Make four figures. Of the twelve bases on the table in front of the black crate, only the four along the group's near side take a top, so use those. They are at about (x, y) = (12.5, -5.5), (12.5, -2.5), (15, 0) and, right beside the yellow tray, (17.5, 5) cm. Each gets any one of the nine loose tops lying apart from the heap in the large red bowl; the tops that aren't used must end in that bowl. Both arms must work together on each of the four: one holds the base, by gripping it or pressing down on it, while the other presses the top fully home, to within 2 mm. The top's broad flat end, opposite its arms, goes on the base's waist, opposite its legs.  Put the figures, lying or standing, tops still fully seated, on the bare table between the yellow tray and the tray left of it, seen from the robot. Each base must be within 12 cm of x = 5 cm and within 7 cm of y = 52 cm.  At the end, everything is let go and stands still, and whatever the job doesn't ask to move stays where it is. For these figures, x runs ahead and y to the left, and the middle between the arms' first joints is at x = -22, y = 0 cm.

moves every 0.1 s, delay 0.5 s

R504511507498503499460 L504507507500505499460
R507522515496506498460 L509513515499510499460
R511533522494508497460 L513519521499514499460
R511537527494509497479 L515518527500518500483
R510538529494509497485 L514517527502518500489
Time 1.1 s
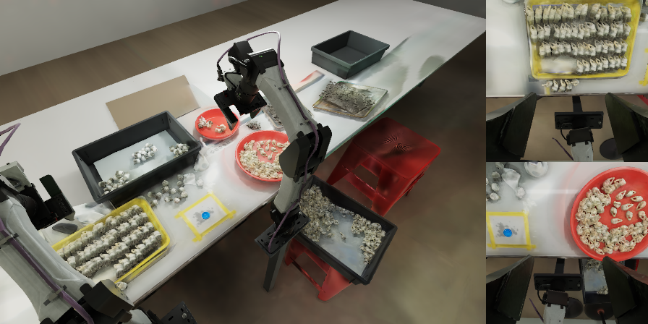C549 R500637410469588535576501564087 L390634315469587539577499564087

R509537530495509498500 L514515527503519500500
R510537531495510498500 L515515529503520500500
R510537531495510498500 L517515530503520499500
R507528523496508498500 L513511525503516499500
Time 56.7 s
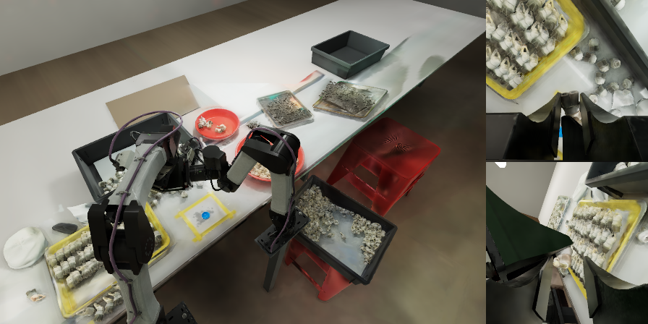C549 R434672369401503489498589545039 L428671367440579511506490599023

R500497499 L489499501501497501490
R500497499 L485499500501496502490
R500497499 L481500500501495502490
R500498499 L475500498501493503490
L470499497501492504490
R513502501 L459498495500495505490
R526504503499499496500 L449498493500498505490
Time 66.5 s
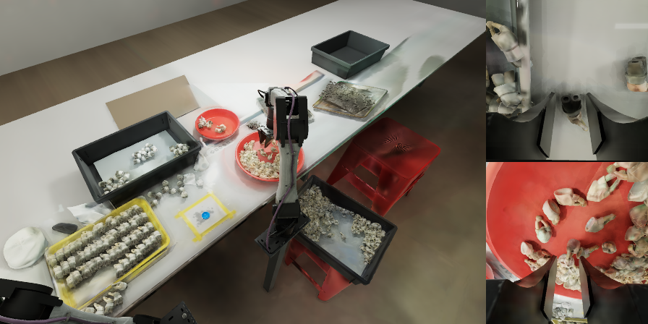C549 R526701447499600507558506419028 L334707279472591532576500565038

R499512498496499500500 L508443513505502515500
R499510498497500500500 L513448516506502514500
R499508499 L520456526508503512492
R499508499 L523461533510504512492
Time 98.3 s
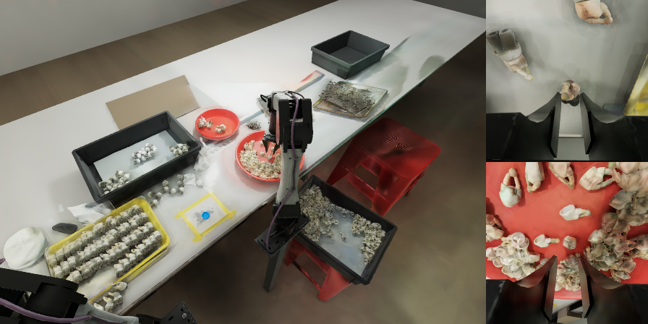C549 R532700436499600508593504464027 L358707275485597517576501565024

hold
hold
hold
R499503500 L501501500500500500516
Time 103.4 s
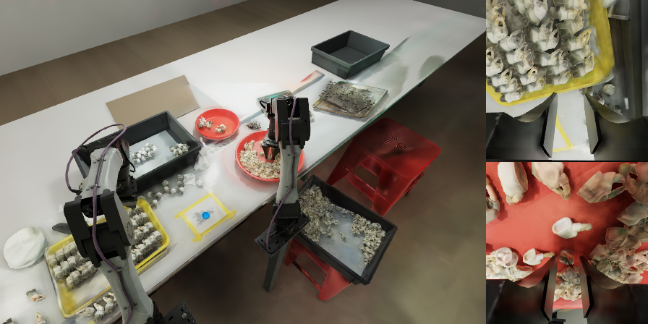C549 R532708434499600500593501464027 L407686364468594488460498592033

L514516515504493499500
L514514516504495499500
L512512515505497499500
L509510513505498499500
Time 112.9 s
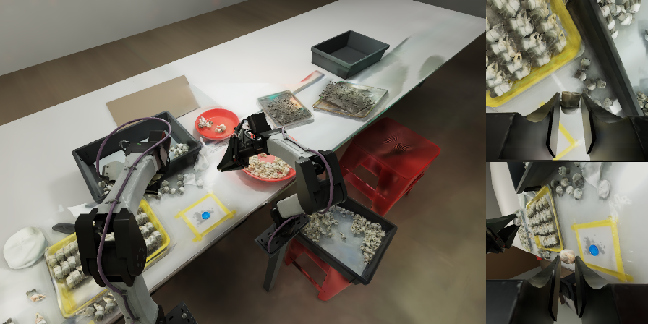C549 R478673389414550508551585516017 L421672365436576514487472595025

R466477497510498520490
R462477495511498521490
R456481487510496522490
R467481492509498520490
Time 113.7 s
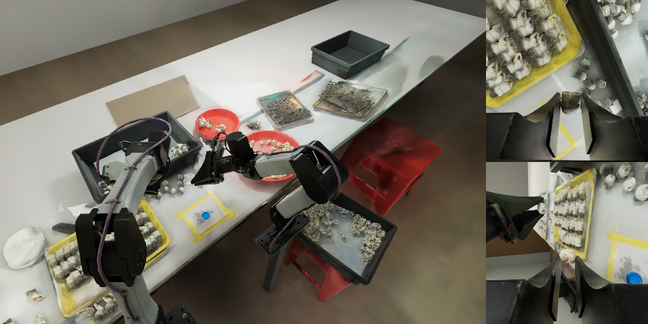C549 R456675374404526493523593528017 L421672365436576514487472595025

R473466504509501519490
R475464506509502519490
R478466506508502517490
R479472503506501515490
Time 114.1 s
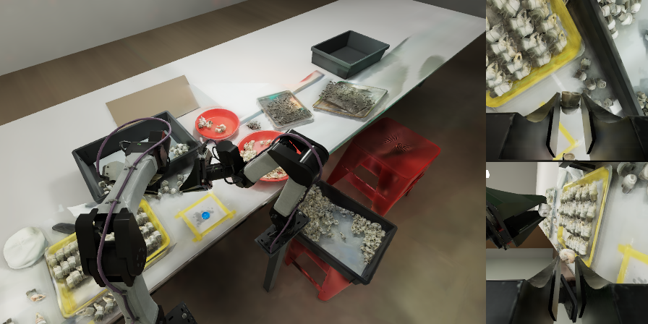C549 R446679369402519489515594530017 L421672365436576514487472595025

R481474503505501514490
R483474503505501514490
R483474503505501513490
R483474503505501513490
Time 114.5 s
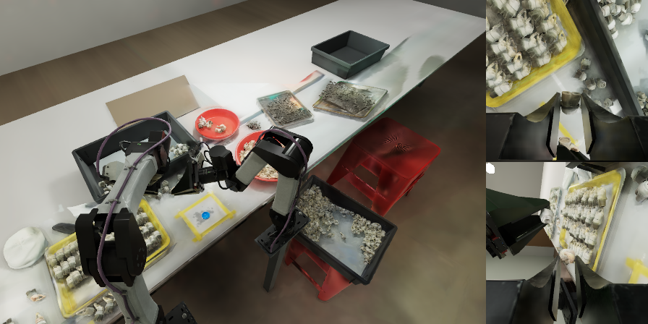C549 R441677369402514489510594533017 L421672365436576514487472595025

R484474503505501513490
R487475503505501512490
R491475503505501512490
R492475503504501512490
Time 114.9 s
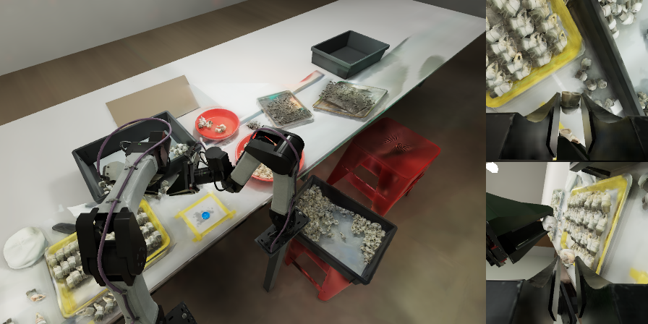C549 R437677368401511489507594533017 L421672365436576513487473595025

R492476503504501511490
R493477503504501511490
R493476503504501511490
R494478502504501510490
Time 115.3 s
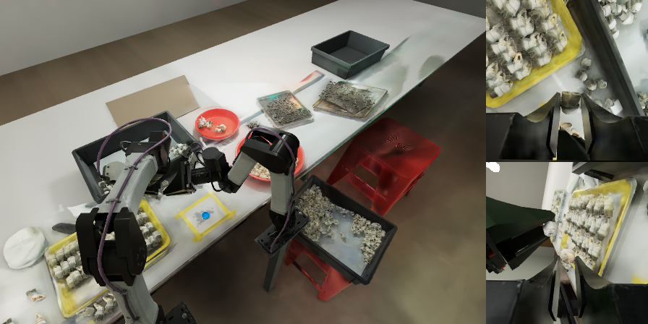C549 R435677368401510488506594534017 L421672365436576513487473595025

R496482501503501508490
R497486501503501507490
R499490501502500505490
R499494501502500503490
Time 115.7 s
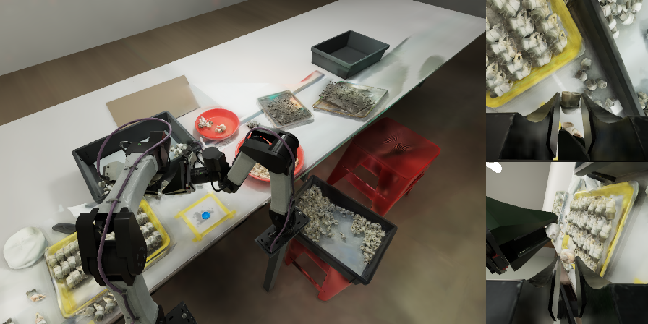C549 R434675369401507489503594535017 L421672365436576513487473595025

R500497500
hold
hold
hold
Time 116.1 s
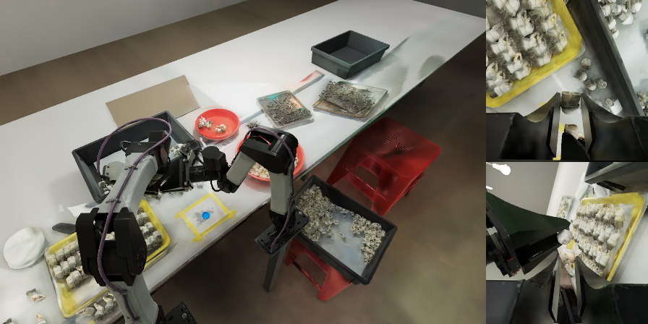C549 R434672369401502490498593537017 L421672366436576513487472595025

R501503498 L501501499500496497490
R501504496499499499490 L501501498501493495490
R501504496 L501502496501489492490
R501505496 L501505490499487491490
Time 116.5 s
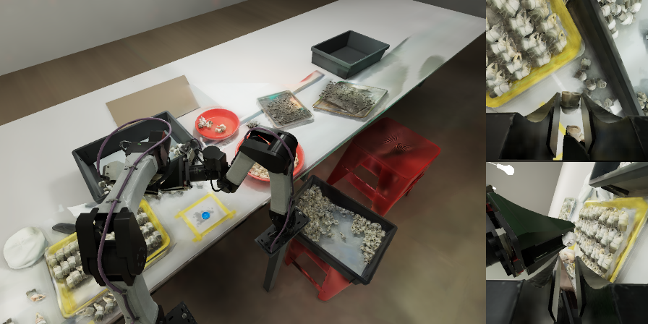C549 R433671369401501490497593537017 L421672366436576514487472595025

R501505497 L500505488498489492490
R502505498 L499505487497492495490
R502505498 L499504487496495497490
R502505498 L499503489496496498490
R502505498 L498503489496497498490
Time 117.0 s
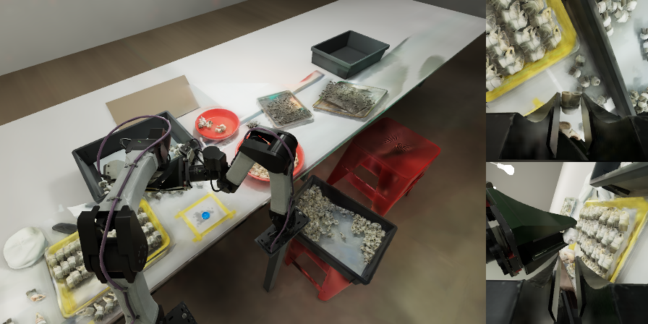C549 R433671369401500489496593538017 L422672368440579513480469593025

R502505498 L498503489496497498490
R502504498 L498503490497498499490
R502503498 L498502493
R502503498 L500501496
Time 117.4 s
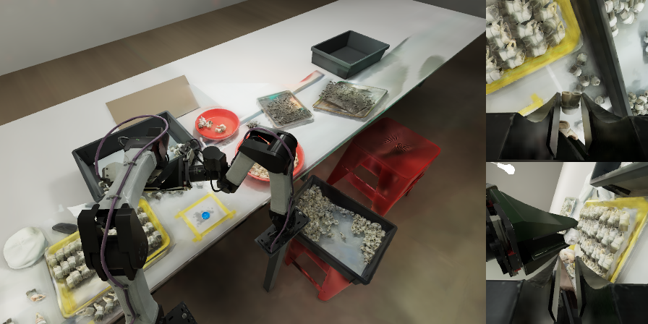C549 R433671369401500489496593538017 L422672368442580511476470592025

R501502498 L500501497
R501501499 L500501498
hold
hold
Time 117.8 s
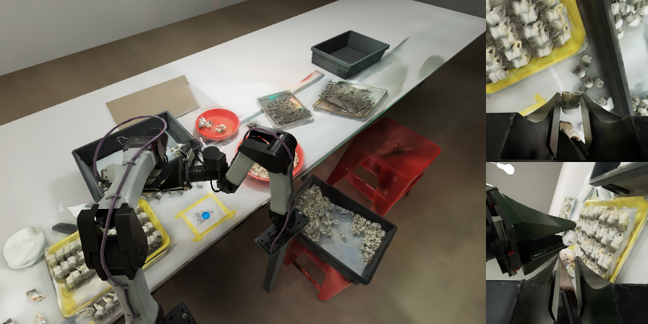C549 R433671368401501489497593537017 L421673366442581508474472592025

hold
hold
hold
hold
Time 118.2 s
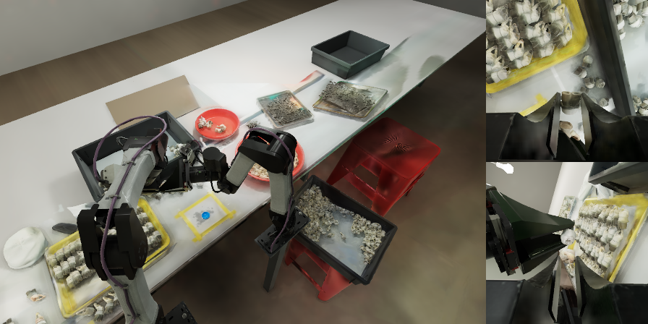C549 R434672368401501489497593537017 L421673365442581508473473592025

hold
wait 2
L503499501
L506499501500502500490
L508499502
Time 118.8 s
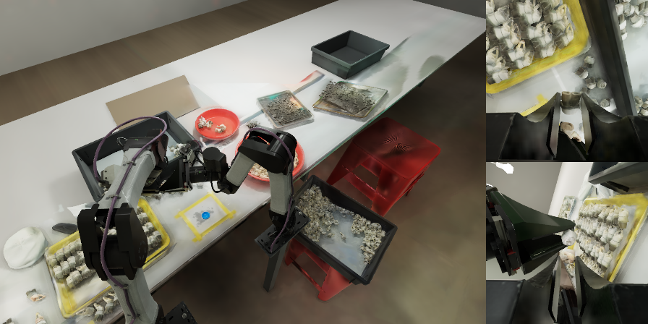C549 R434672368401501489497593537017 L422673365442581507474473593025

L511499503500503500490
L509499502
L512499503500503500490
L514499503500504500490
L512499503500504500490
L513499503501504500490
L513499502500504500490
L512499502501503500490
L510497503501503500490
L509498503
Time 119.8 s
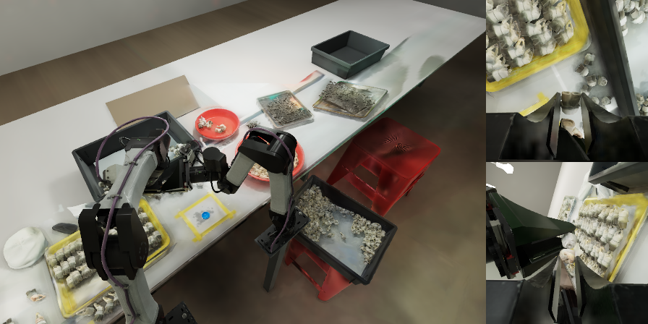C549 R434672368401501489497593537017 L424673366443581508475473593025

L509498503
L509498503
L508497503
R499498500 L508497502
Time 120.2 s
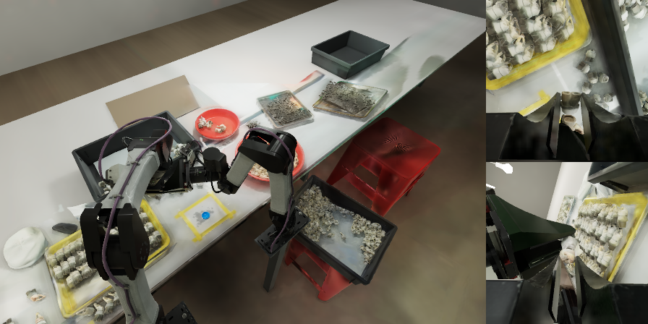C549 R434672368401502489497593537017 L425674365443581508476474594025

R499498500 L504498502
R499497500 L503498501
R499497500 L501498501
R499497500 L500498501
R499497500 L500498501
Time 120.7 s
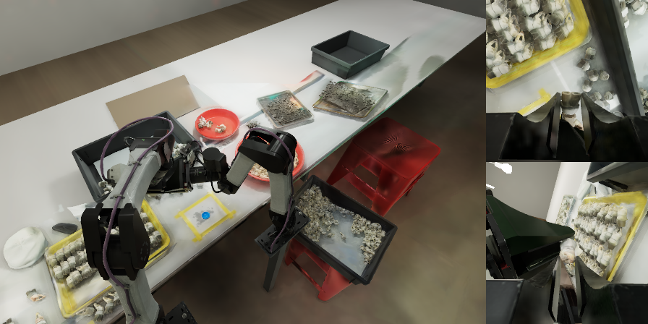C549 R434672368401502489498593536017 L426674366443581509478474594025

R499497500 L500498501
R499497500 L500498501
R499497500 L500498501
R499497500 L500498501
R499497500 L500498501
R499497500 L500498501
R499498501 L500498501
R499498500 L497498500
R499498501 L495498500501498500490
R499498500501500501524 L495498500
R499498500501500501524 L495498500
R499498501501500500520 L496498500
R500497499 L497501502
R500497499 L497501502
R500497499 L497501502
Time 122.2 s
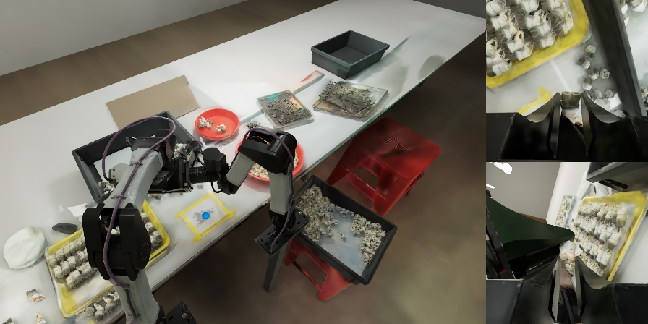C549 R434672368401502489498593536019 L427674366443581510479474594025

R500497499 L499501502
R500497499 L497501502
R500497499 L495501502501498499490
R500498499 L490501501501497499490
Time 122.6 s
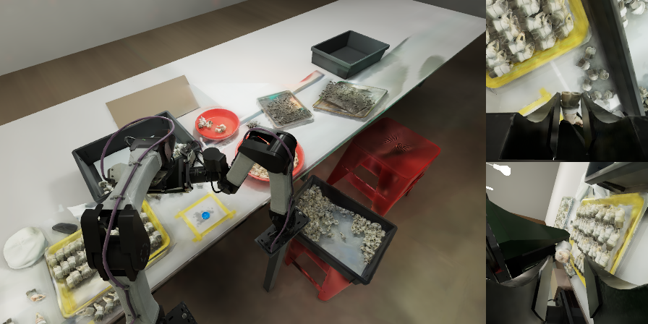C549 R434673369401503490499593537039 L426673365442581510478473594025

L486501500501496499490
R502503498 L479500498501494501490
R502506499 L475500497500493502490
R513505501 L467499496500497502490
R525503503 L460499495500500502490
R536503504 L456499488499505502490
R540505507498501497500 L456500480497509502490
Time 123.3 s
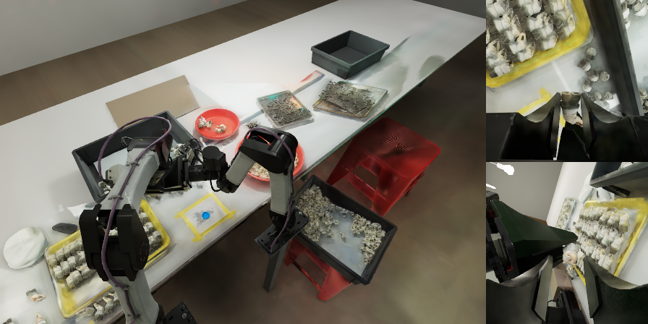C549 R433670369401500489496592538039 L423673365444582507474474593025

R538508505497500496500 L461498477497512502490
R538510503497499495500 L465496474497515503490
R539511502496499494500 L469498471497517503490
R540511502495499494500 L471499468497518503490
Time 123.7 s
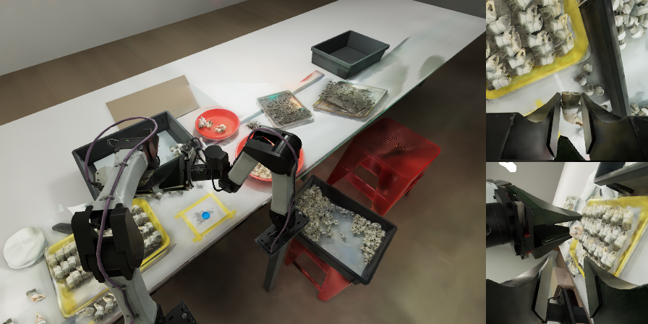C549 R440667369401498489494592539039 L411674362444583505470474592025

R528514500495499494500 L479498479498514503490
R524516499494498493500 L480498479498514503490
R522518499493498493500 L480500476497515502490
R527517501493499493500 L475502466496516502490
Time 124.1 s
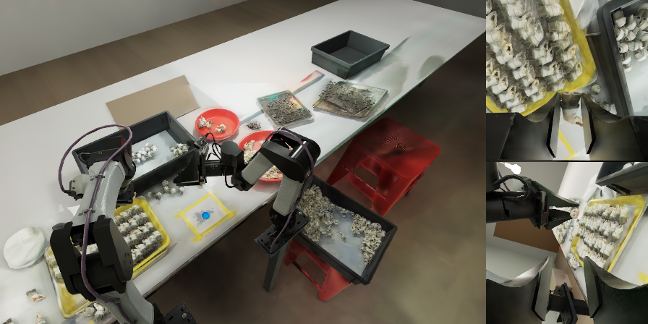C549 R451664372401496490492591541039 L401674351445583508479477595025

R521516500494500493500 L480499475497513503490
R516515498493499494500 L482499477498514503490
R514517497493499494500 L482501475497516503490
R515519500492500493500 L478503466497516502490
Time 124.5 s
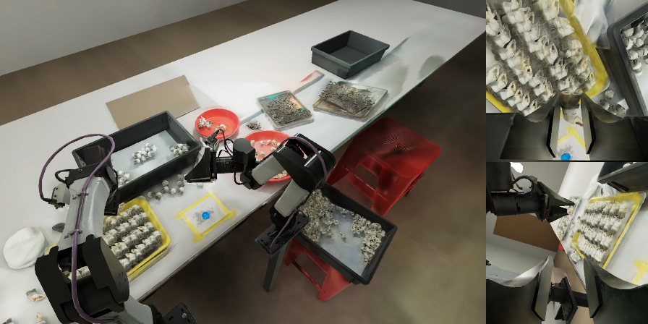C549 R457663373401496489492590542039 L396673344447584512489479597025

R512517500493500494500 L481500474498513503490
R508515499493500494500 L483499476498515503490
R505517498493500494500 L483500475498517503490
R504517499493501494500 L479502466497517502490
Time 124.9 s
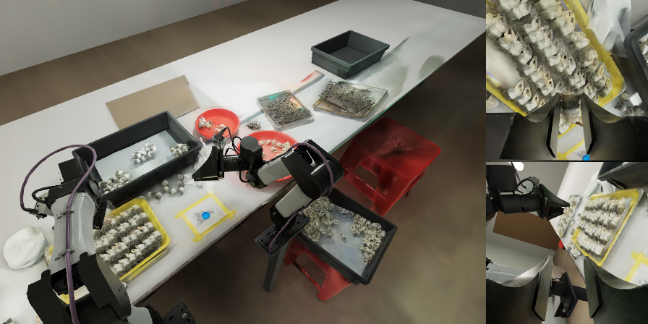C549 R463662373401497489492590542039 L389673332449585515499482598025

R504516500493502495500 L483501475498514503490
R504516501493502495500 L484501477498516504490
R503514501494502495500 L483502475498517503490
R501509502496501497500 L479503466497517503490
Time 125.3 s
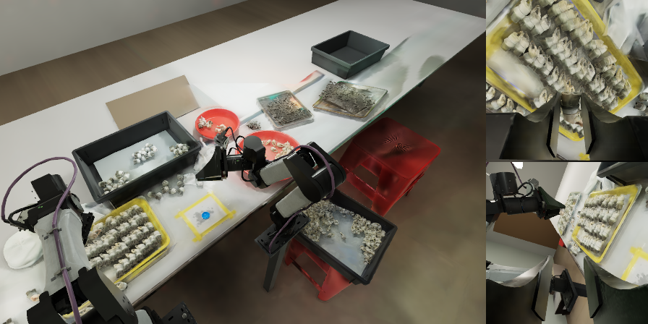C549 R465662373401497488492590542039 L385673324451585518508483598025

R500506501 L483501475498514504490
R500503501 L485502477498517504490
R500503501 L484503475498518504490
R499502501 L478504466497518504490
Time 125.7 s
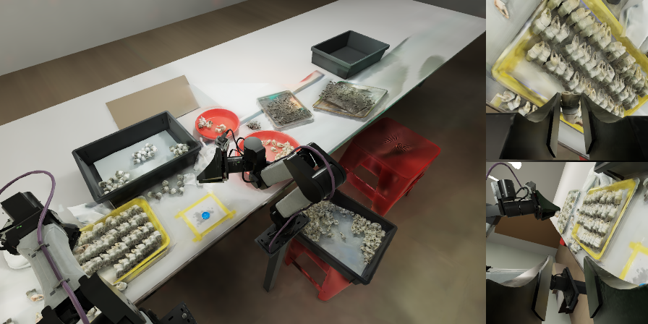C549 R466665373401500489496592538039 L379673312454586521517486597025

L483504475498515504490
L483506478497517503490
L481508476497519502490
L476510467496519502490
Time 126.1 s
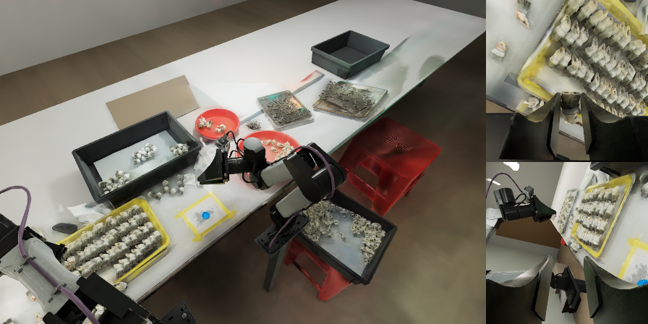C549 R466666373401501489497593537039 L375673304456587523526488596025

L480507476497515502490
L481506478497517503490
L480507476497518503490
L475511467497518502490
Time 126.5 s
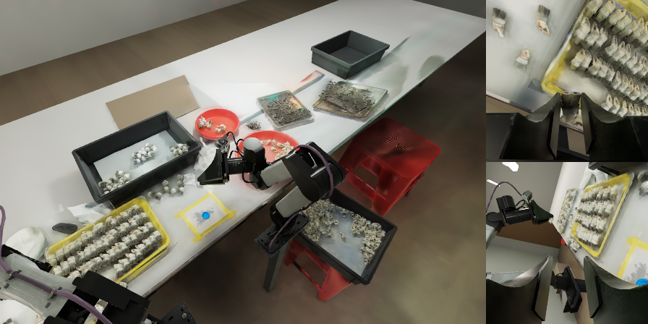C549 R466666373401501489497593536039 L369674292457587526537490592025

L482511475497515501490
L483515479497516501490
L483518479497518502490
L477523472497518502490
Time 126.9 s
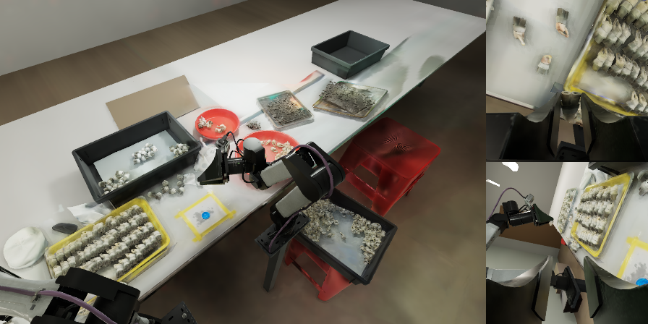C549 R466667373401501489497593536039 L363675283459587528547494588025

L482519478498514502490
L481523485498514504490
L478527489498514506490
L473536486497514506490
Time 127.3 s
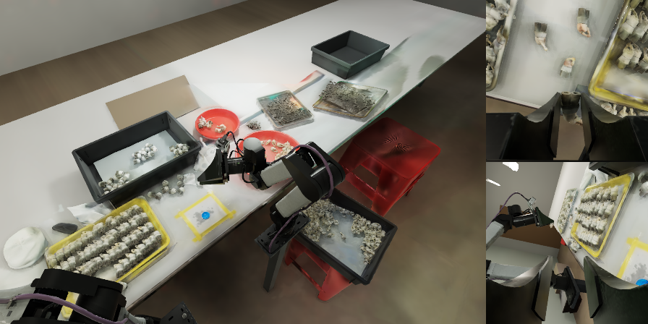C549 R466666373401501489497593537039 L358680274462587530557497582025

L478533487498511505490
L484534489498510503490
L488533492499509502490
L489536493500509501490
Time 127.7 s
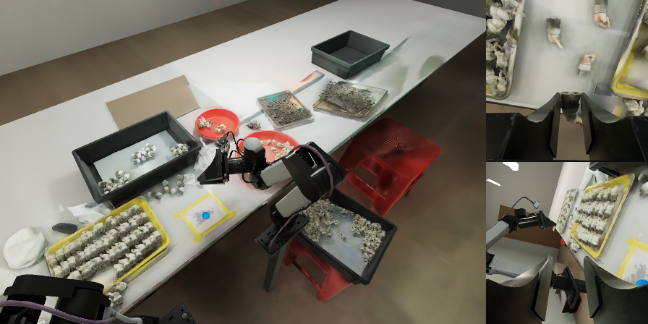C549 R466666373401501489497593537039 L355685269464588531564499577025

L492537494500508499490
L495531495500507500490
L497526497501506499490
L500524498501505498490
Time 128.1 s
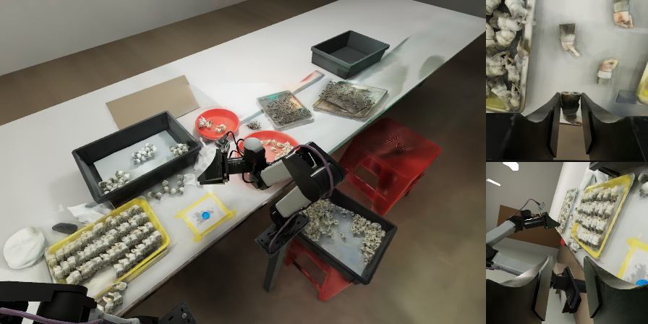C549 R466666373401501489497593537039 L349693265464588532570503571025

L501524499501504497490
L502523500501503497490
L502522499502503497490
L502522499502503497490
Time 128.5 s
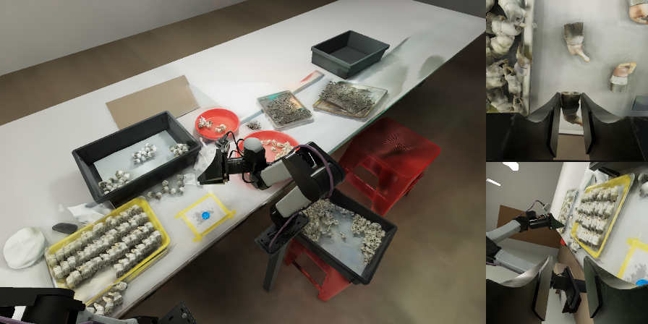C549 R466666373401501489497593537039 L348699264467589532574503568025

L503522500502503497490
L502518500501503498490
L502515500501503499490
L502514500501502499490
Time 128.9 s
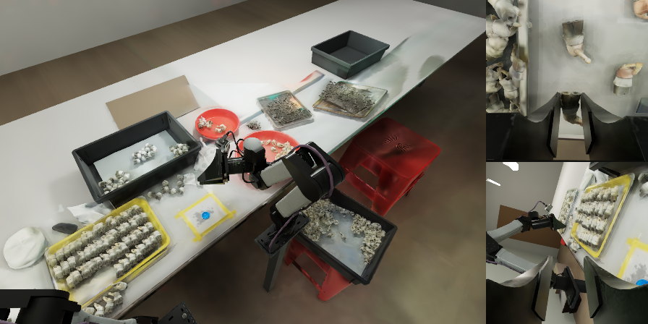C549 R466666373401501489497593537039 L348702264469589533574501567025

L502514500502502499490
L503514500502502498490
L503515500502502498490
L504513500
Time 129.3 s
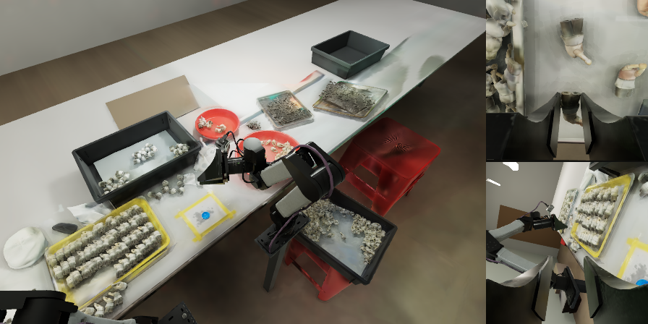C549 R466666373401501489497593537039 L348704264470590533575500566025

L503509500
L501503500
hold
hold
hold
